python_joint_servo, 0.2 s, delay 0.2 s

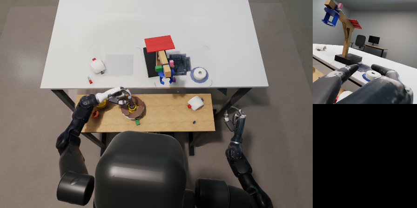R joints 8 -49 20 -10 32 -21 -39, 381 -377 146, 78 61 15, 58 -79 22, 21, tips -1 91 168, 6 136 173, -6 102 117, -26 105 118, -44 107 116. L joints -33 32 -28 32 -33 -15 -48, 431 112 97, -37 -93 -1, 93 -37 2, 17, tips -6 85 180, -5 127 183, 9 98 122, 27 101 123, 45 104 119. Camera 12 -37 1085, 37 1 -93, 4 -100 0
right.servo_j([0.143, -0.862, 0.352, -0.168, 0.553, -0.375, -0.681])
right.gripper.move(0.021)
right.move_thumb(-0.001, 0.091, 0.168)
right.move_index(0.006, 0.136, 0.173)
right.move_middle(-0.006, 0.102, 0.117)
right.move_ring(-0.026, 0.105, 0.118)
right.move_little(-0.044, 0.107, 0.116)
left.servo_j([-0.583, 0.566, -0.483, 0.550, -0.579, -0.258, -0.842])
left.gripper.move(0.017)
left.move_thumb(-0.006, 0.085, 0.180)
left.move_index(-0.005, 0.127, 0.183)
left.move_middle(0.009, 0.098, 0.122)
left.move_ring(0.027, 0.101, 0.123)
left.move_little(0.045, 0.104, 0.119)

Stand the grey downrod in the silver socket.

right.gripper.move(0.027)
right.move_thumb(-0.001, 0.092, 0.167)
right.move_index(0.006, 0.135, 0.172)
left.servo_j([-0.580, 0.559, -0.484, 0.571, -0.574, -0.265, -0.852])
left.gripper.move(0.000)
